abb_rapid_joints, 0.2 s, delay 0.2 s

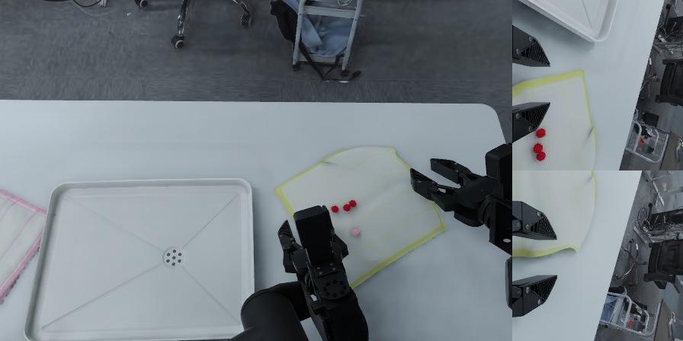R joints -2 -22 -13 -99 1 38 45, 550 -334 40, 74 38 -56, 46 -89 0, 45. L joints -18 1 -62 -96 54 11 83, 432 -84 46, 77 12 -63, 26 -96 13, 45. Camera 152 -3 784, 47 0 -88, 0 -100 0
T_ROB_R: MoveAbsJ [-2.4,-21.7,-12.7,-99.3,0.7,37.7,44.8], vmax, fine, tool0;
T_ROB_R: g_MoveTo 44.7;
T_ROB_L: MoveAbsJ [-17.8,0.6,-61.8,-95.9,53.7,10.9,83.4], vmax, fine, tool0;
T_ROB_L: g_MoveTo 45.3;

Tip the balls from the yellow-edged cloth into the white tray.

T_ROB_R: MoveAbsJ [-2.4,-22.2,-12.2,-99.0,-0.3,37.5,43.9], vmax, fine, tool0;
T_ROB_R: g_MoveTo 43.7;
T_ROB_L: MoveAbsJ [-19.4,0.6,-63.6,-93.7,55.4,8.6,83.5], vmax, fine, tool0;
T_ROB_L: g_MoveTo 44.2;
